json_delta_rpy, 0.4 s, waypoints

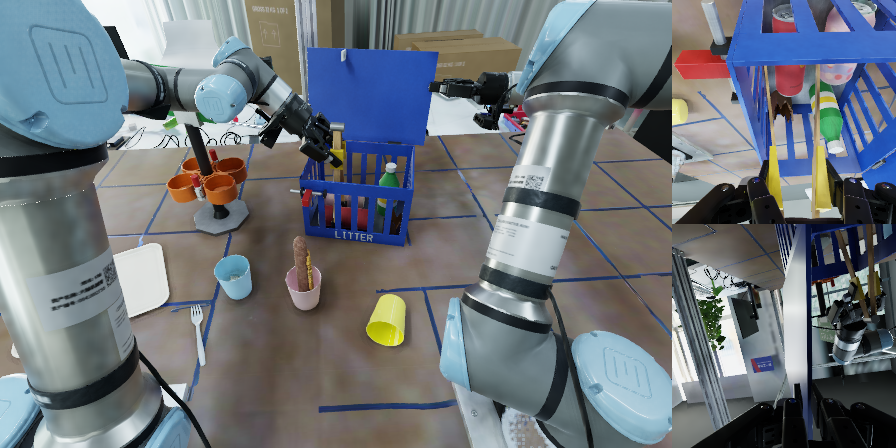R 675 -305 331, 15 99 2, -97 14 20, 13. L 536 -64 230, -13 -69 -71, 97 -23 5, 48. Camera -144 -25 651, 73 -3 -68, -6 -100 -2

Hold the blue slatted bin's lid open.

{"right": {"position": {"x": 0.0, "y": -0.3, "z": 0.4}, "rotation": {"roll": 0.0, "pitch": -0.1, "yaw": 0.0}, "grip": 0.15}, "left": {"position": {"x": -0.1, "y": 0.0, "z": -4.8}, "rotation": {"roll": 0.0, "pitch": 0.1, "yaw": -0.1}, "grip": 0.09}}
